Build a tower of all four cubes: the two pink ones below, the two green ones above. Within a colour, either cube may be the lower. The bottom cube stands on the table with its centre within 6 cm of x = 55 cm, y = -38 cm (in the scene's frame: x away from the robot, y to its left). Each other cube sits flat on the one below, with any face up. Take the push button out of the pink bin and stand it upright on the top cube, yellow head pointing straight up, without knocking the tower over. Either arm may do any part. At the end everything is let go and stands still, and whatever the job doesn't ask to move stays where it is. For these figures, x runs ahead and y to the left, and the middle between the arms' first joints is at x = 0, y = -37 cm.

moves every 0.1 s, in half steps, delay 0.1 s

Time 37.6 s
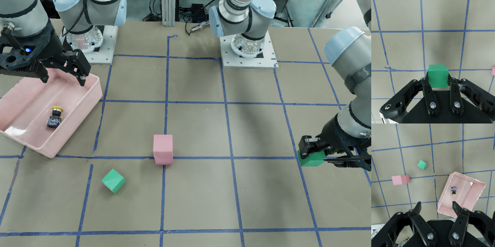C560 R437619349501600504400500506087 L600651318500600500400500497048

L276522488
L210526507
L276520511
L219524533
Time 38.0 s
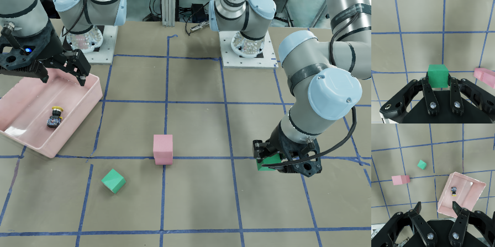C560 R437619349501600504400500506087 L565653315500600500400500497048

L286520531
L239524554
L305520546
L272522566
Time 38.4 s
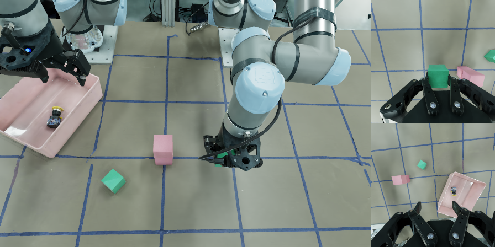C560 R437619349501600504400500506087 L536655319500600500400500497048

L267524582
L274524588
L313520579
L372516558
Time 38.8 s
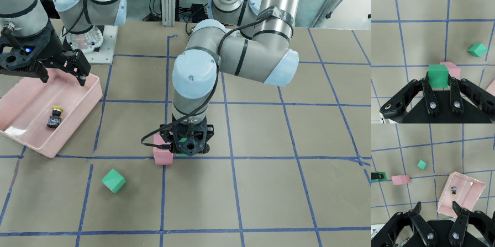C560 R437619349501600504400500506087 L509657328500600500400500497048

L425512536
L461510519
L481508510
L492506503
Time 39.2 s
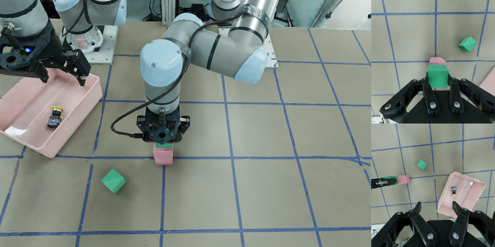C560 R437619349501600504400500506087 L497658333500600500400500497048

L502504500
L506502497
L508500497
L508500497
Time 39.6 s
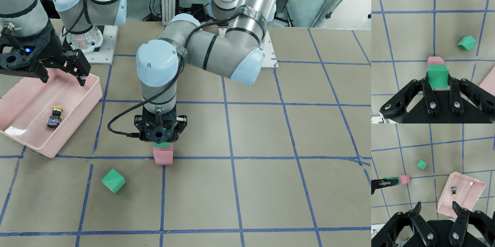C560 R437619349501600504400500506087 L495659334500600500400500497048

L508498497
L508498497
L508498497
L508498497
L508498497
L508498497
L506498497
L504498499
hold
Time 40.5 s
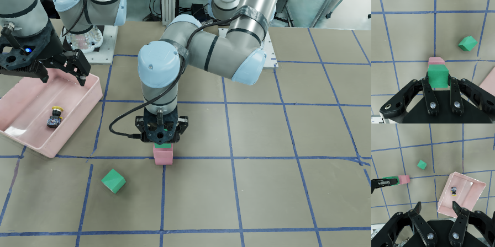C560 R437619349501600504400500506087 L496659334500600500400500497048

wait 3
L498510502
L498522500
L496526501
L496528499
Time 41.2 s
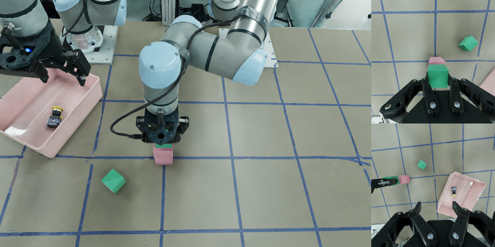C560 R437619349501600504400500506087 L497660334500600500400500497048

L498528500
L498524500
L498518500
L498514500500500500516
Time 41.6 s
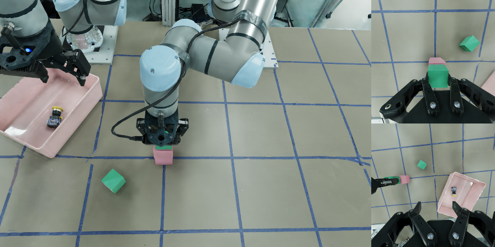C560 R437619349501600504400500506087 L497662333500600500400500497048

L498510500500500500516
L498506500500500500516
L498504500500500500516
L498476500500500500535
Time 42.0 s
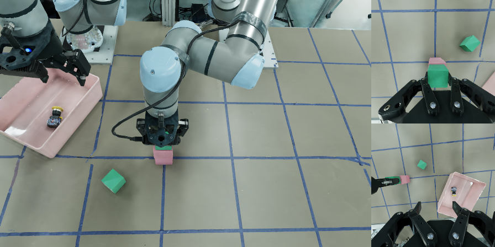C560 R437619349501600504400500506087 L497663333500600500400500497058

L498446500500500500522
L508418501486504499523
L518392499467510498522
L518412499469510498508
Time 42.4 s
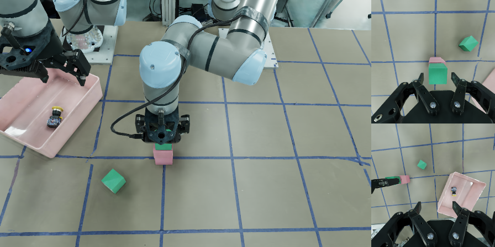C560 R437619349501600504400500506087 L497658333500600499400500498083

L514438501475508498500
L508464501486504499500
L504482501492502499500
L500492500
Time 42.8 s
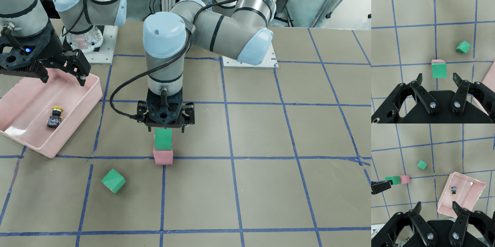C560 R437619349501600504400500506087 L499649333501599488400501501086

L498496500
hold
hold
hold
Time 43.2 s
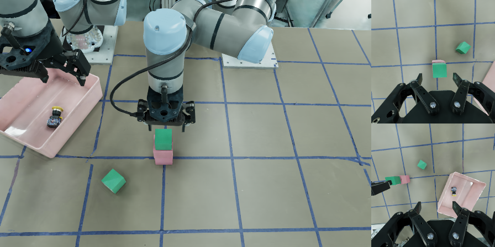C560 R437619349501600504400500506087 L499649333501599486400501501086

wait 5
L538478495
L624424491498500500500
L733360498494502501500
L718372501
L775342527492502499500
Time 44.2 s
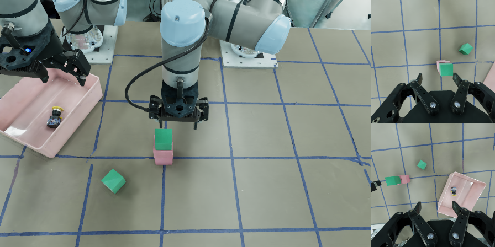C560 R437619349501600504400500506087 L511641332501599485400501501086

L707382529494502499500
L725376550492502499500
L691396556494502499500
L643424547
